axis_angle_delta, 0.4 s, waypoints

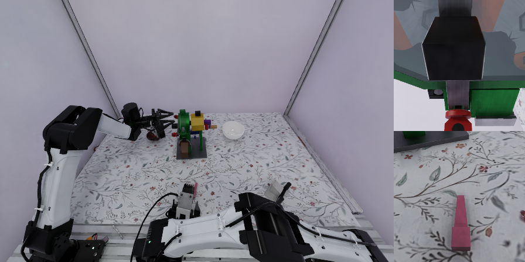R 151 42 38, 87 -18 -46, -21 -98 -1, 47. L 512 145 160, 26 -96 0, 0 0 -100, 45. Camera -74 2 598, 74 3 -67, 2 -100 -2

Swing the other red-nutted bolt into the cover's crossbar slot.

right position: 0.0 0.0 0.0; gripper: 4.8
left position: -0.8 2.0 0.1; rotation: -0.14 -0.43 -0.89 0.8; gripper: 4.5
